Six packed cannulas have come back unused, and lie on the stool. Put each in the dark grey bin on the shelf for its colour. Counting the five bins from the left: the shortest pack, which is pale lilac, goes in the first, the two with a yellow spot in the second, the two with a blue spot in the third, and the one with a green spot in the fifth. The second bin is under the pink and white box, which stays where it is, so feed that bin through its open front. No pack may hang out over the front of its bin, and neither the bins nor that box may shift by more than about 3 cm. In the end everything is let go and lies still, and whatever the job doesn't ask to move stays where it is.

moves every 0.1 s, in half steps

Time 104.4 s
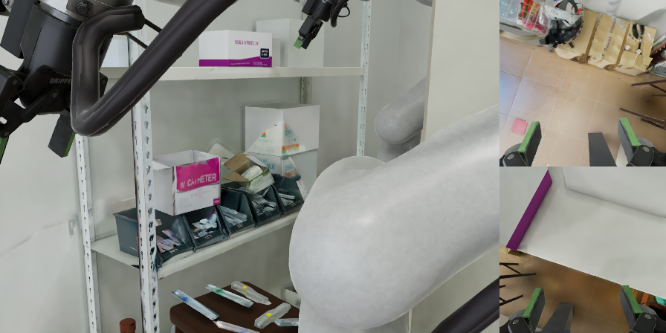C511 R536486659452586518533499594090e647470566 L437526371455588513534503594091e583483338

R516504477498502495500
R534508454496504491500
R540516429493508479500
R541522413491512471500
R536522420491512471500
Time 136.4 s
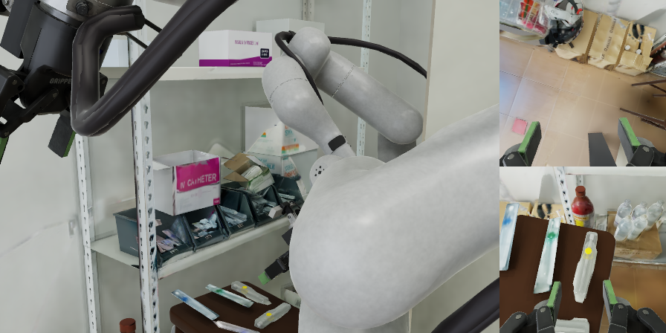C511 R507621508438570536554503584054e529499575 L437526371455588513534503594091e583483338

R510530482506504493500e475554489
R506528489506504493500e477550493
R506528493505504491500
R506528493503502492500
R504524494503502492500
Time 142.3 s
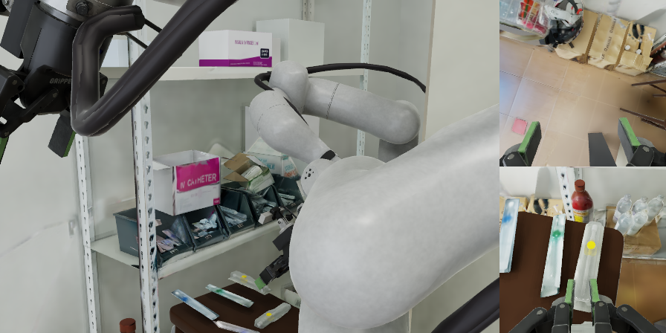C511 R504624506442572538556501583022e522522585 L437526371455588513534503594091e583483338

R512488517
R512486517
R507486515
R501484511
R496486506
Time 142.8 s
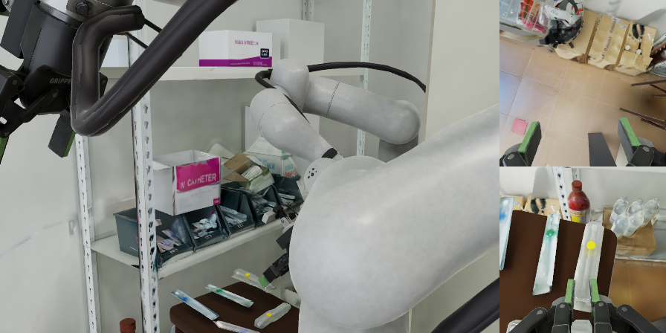C511 R506624508443572539555499583022e522521585 L437526371455588513534503594091e583483338

R495490502
R497496497
R499502494
R503506492
R504508494
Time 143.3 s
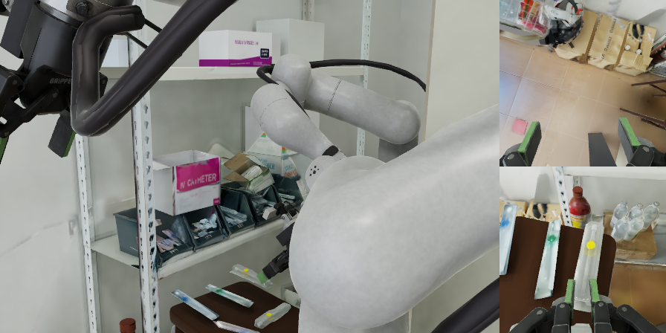C511 R505621508440570539555500584022e523518584 L437526371455588513534503594091e583483338

R501508497
R499506498
R498506501
R498506501
R498506501
R498504501
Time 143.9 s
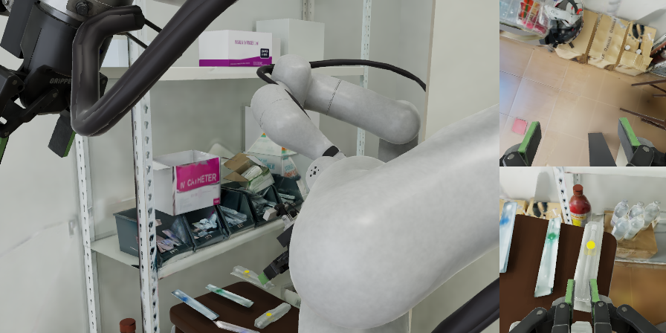C511 R506622508441571539555500584022e523518584 L437526371455588513534503594091e583483338

hold
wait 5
R493492523501504502490
R485484549502508504490
R474474573502512505490
R470466593504512509490
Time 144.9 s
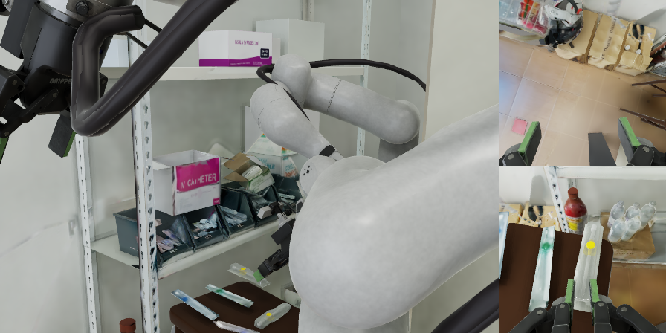C511 R502622513442570542559500581022e523517588 L437526371455588513534503594091e583483338

R471458601507512510490
R483460574504506509490e516478559
R483458569504504509490e519478562
R480456571504502509490
R470454580505502511490
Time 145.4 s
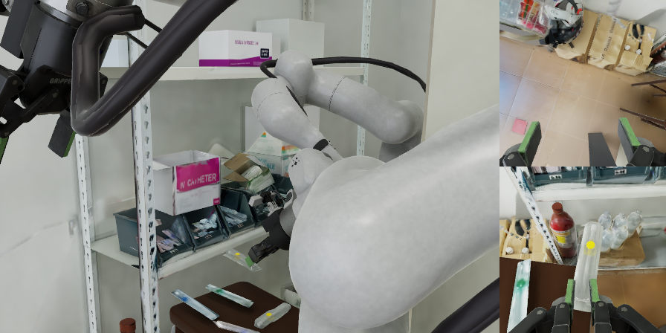C511 R498619528445569548565500576022e526514599 L437526371455588513534503594091e583483338

R474458563504500509490
R467460563504496509490
R462462566504494509490
R456464573503492507490e541476576
R466468555503492507490e534484564
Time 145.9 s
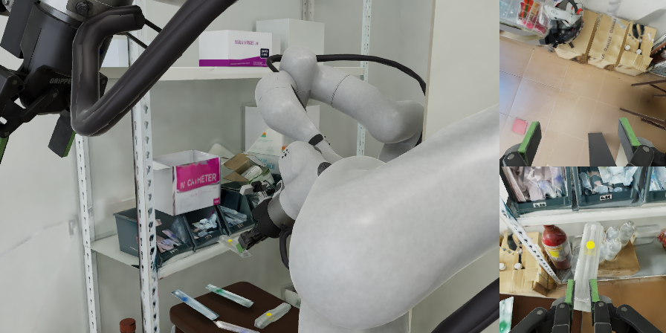C511 R491615541445566551568500573021e531511610 L437526371455588513534503594091e583483338

R464472556502492505490
R460476558501492506490
R453476566501492506490
R462476552502492505490
R460480558502492505490
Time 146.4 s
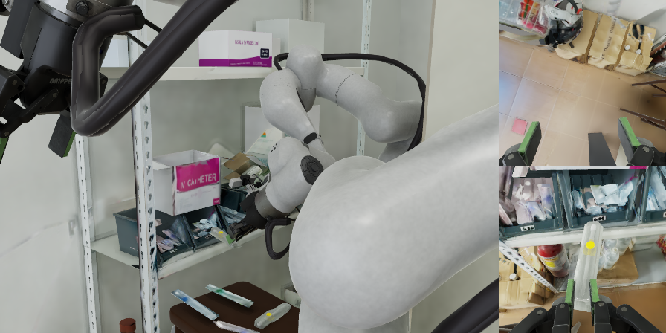C511 R484614553446567552569500572021e537509621 L437526371455588513534503594091e583483338

R457484559502490505490
R449486567503490507490
R463488554504490505490e537468529
R461490560505492506490e538466525
R456488562505492506490
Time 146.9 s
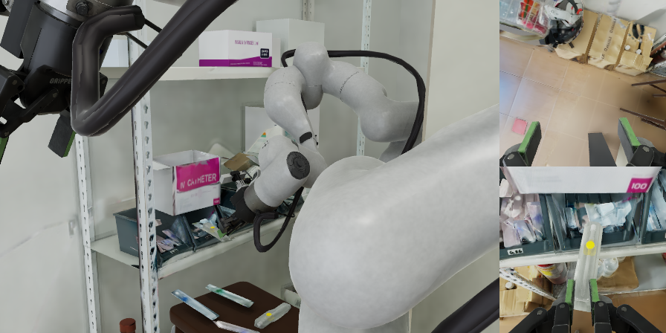C511 R477614565446567551569500573021e543507628 L437526371455588513534503594091e583483338

R447486571506492508490
R457486555505492506490
R455488560508494507490
R452488564508494507490
R448490568509494509490
